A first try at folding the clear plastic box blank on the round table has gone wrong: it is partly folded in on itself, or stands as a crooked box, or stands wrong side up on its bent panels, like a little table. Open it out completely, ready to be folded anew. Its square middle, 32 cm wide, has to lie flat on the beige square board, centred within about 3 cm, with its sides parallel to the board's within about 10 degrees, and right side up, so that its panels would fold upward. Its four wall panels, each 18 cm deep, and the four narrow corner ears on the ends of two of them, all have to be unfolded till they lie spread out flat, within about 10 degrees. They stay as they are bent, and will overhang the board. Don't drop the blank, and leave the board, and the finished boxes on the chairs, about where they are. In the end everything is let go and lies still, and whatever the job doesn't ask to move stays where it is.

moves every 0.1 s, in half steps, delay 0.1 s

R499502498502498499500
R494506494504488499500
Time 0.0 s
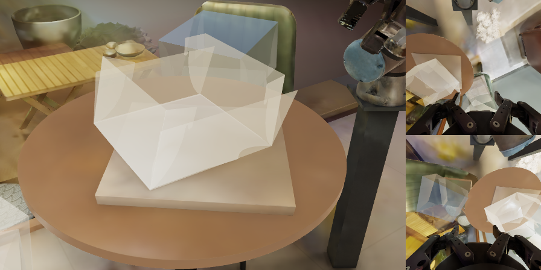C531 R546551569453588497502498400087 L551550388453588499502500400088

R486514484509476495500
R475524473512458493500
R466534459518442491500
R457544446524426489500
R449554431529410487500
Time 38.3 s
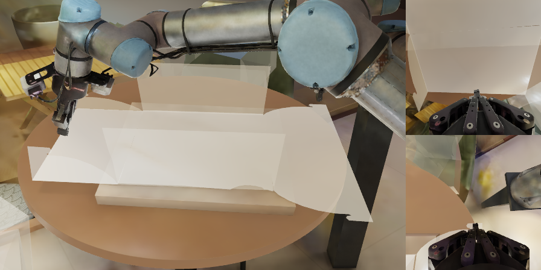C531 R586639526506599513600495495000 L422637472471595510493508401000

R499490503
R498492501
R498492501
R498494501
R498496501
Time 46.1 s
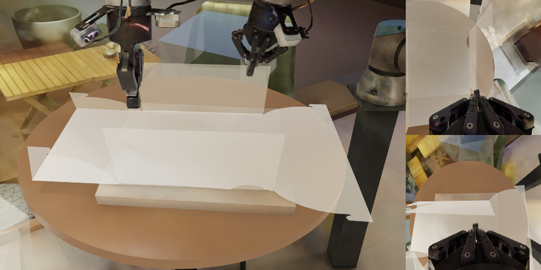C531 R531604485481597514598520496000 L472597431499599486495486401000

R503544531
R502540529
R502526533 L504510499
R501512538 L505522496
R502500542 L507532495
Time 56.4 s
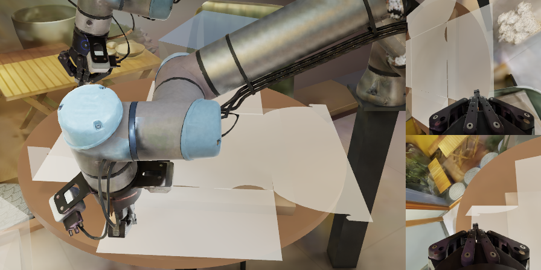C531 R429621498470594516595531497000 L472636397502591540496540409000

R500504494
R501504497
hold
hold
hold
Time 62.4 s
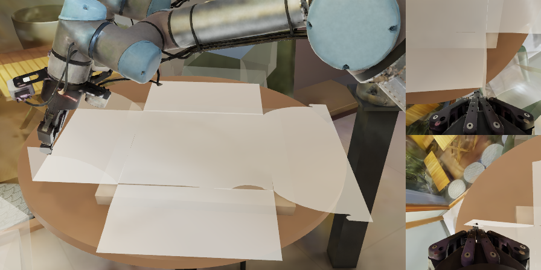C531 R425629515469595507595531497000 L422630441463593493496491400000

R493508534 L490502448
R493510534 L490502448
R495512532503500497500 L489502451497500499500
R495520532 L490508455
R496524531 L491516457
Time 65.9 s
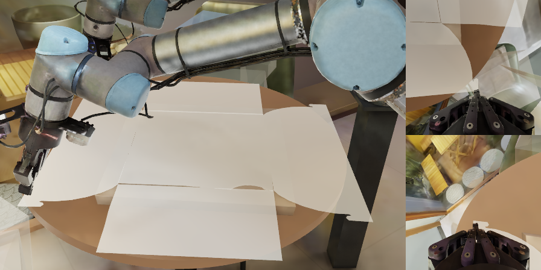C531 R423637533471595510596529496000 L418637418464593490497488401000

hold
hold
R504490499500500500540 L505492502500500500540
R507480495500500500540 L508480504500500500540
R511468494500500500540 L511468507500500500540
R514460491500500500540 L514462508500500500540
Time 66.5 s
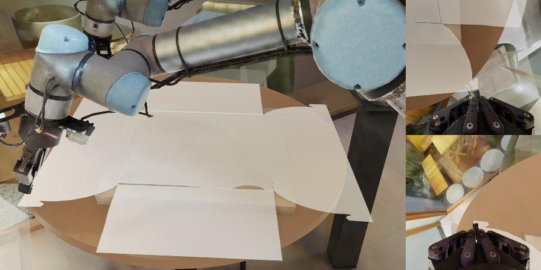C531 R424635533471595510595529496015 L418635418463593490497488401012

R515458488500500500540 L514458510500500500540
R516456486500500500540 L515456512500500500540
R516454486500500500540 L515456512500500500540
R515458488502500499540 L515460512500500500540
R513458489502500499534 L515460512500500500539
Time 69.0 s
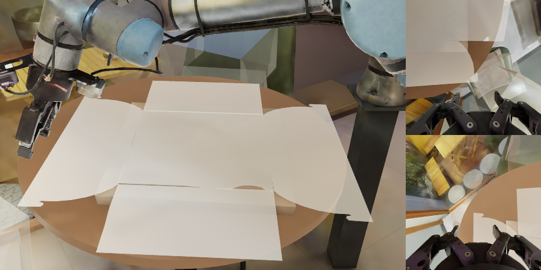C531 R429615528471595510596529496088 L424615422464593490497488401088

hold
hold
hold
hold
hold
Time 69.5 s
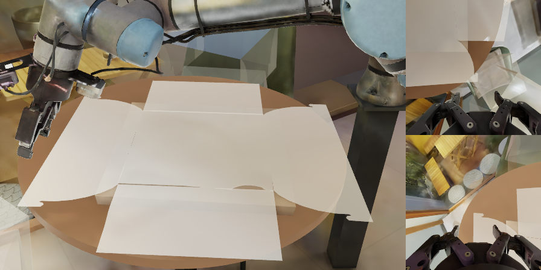C531 R429615528471595510596529496088 L424615422464593490497488401088

hold
hold
hold
hold
hold
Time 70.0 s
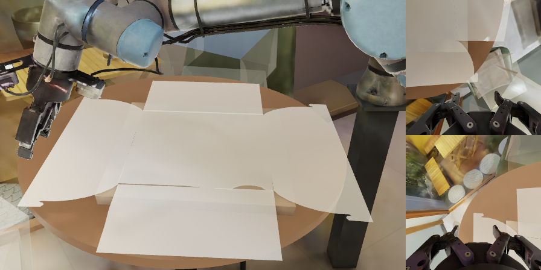C531 R429615528471595510596529496088 L424616422464593490497488401088

done
